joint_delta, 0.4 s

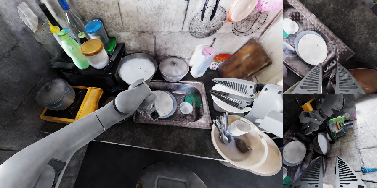R joints -25 -59 -13 -128 -3 -7 49, 588 -41 398, 61 71 -36, 42 10 90, 39. L joints -29 55 88 -101 22 2 -75, 606 235 117, 29 6 -95, -66 73 -15, 42. Base. Camera 319 168 764, 50 14 -86, 13 -99 -8

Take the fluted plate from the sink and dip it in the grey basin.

R500500500500500500500501 L500500500500500500500501 B519503500
